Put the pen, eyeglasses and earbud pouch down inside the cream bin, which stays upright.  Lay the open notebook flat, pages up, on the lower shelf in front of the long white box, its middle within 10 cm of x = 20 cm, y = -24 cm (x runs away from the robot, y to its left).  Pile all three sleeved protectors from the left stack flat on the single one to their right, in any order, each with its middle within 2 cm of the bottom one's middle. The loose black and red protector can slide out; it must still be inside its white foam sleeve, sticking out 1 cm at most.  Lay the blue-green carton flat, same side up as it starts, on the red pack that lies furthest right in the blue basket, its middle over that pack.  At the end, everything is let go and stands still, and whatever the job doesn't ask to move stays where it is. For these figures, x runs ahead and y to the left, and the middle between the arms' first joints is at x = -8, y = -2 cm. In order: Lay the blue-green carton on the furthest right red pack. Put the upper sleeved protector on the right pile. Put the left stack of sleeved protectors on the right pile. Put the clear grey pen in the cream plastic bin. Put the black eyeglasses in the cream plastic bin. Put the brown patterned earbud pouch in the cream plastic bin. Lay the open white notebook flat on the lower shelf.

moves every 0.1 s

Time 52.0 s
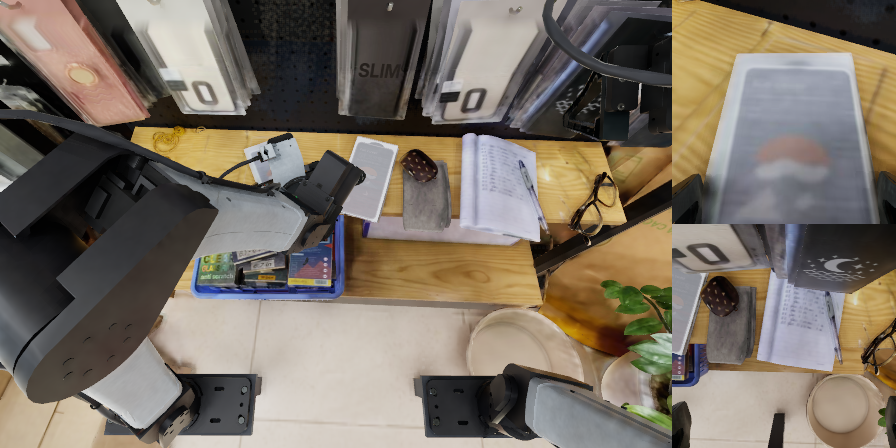C567 R570562307500589546600500500098 L473632332460556572590509543084

L533456496505512495500
L547456499508518492500
L544461504509516491500
L546463507512516489500
L548463510514517487500
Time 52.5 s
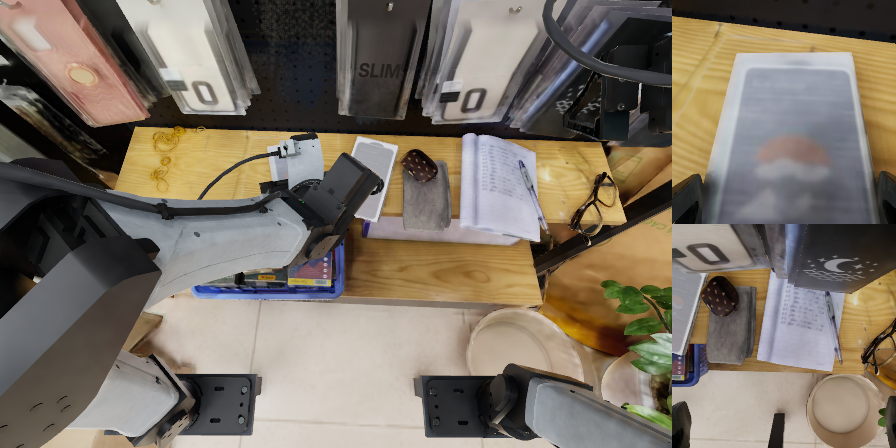C567 R570562307500589546600500500098 L484626328474561575596512524084

L545464511515515487500
L552460513516517485500
L557458514517519484500
L563462514515522485500
L566467513514524485500
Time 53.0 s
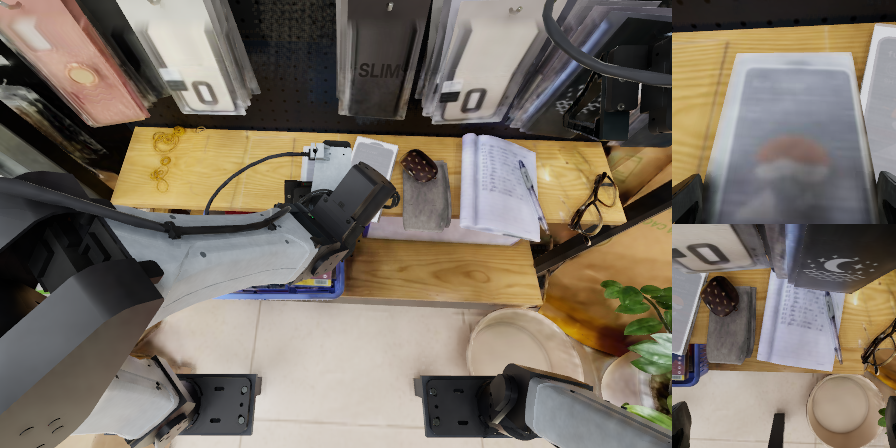C567 R570562307500589546600500500098 L497626326494562578599511499084

L567468516514524485500
L569469519514524484500
L562475522514521484500
L558475527514518483500
L549478528514513483500
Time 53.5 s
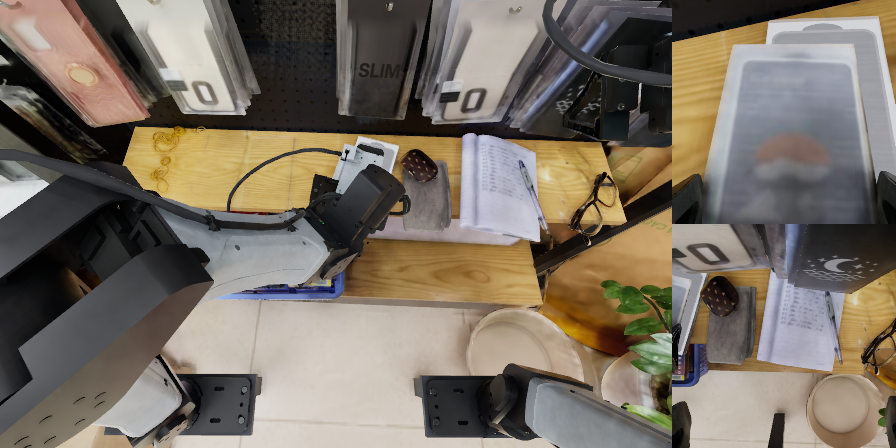C567 R570562307500589546600500500098 L510630327514563577596508475084

L539481529514508484500
L530479524513505485500
L523485519511503488500
L518489514509502490500
L516491512508502491500
